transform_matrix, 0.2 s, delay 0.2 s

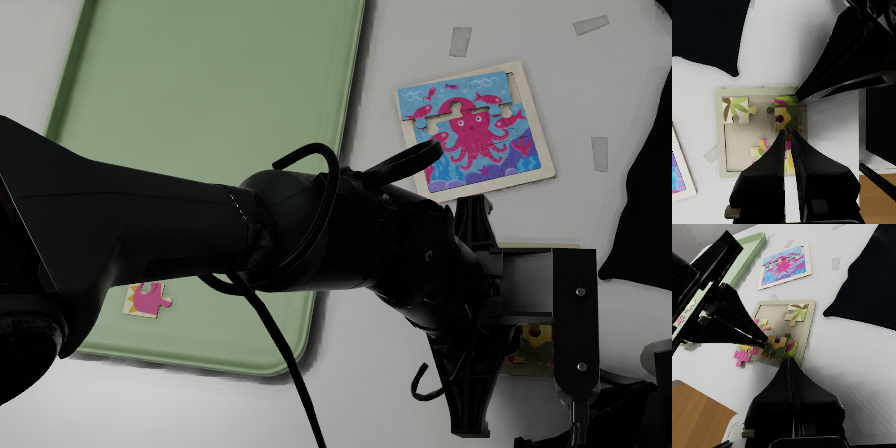R 155 -68 15, 66 46 -59, 30 -88 -36, 0. L 179 -22 24, 1 -34 -94, -100 1 -1, 6. Camera 1 0 709, 36 15 -92, 6 -99 -14
right matrix: 0.689 0.295 0.662 0.155 -0.064 -0.885 0.461 -0.068 0.722 -0.361 -0.591 0.015; gripper: 0.000
left matrix: -0.013 -1.000 0.007 0.179 -0.941 0.010 -0.337 -0.022 0.337 -0.011 -0.941 0.024; gripper: 0.006

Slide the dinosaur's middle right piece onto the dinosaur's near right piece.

right matrix: 0.702 0.289 0.651 0.154 -0.048 -0.893 0.448 -0.070 0.711 -0.346 -0.613 0.013
left matrix: -0.016 -1.000 0.010 0.177 -0.941 0.012 -0.339 -0.021 0.339 -0.015 -0.941 0.021; gripper: 0.002
